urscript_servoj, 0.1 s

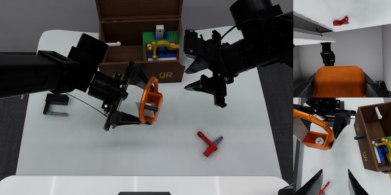R joints 20 84 62 -46 -36 -55, 271 -105 208, 7 65 -76, 99 -14 -3, 39. L joints -29 106 56 -12 65 -115, 230 -19 158, -32 -88 -36, 93 -36 5, 72. Camera 5 2 691, 43 -2 -90, -5 -100 0
servoj([0.3483, 1.4648, 1.0831, -0.8058, -0.6218, -0.9671]) # right
rq_move(141) # right
servoj([-0.5109, 1.8465, 0.9752, -0.2039, 1.1353, -2.0049]) # left
rq_move(46) # left

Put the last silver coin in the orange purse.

servoj([0.2789, 1.5615, 1.1634, -0.8475, -0.5811, -1.0242]) # right
rq_move(138) # right
rq_move(77) # left
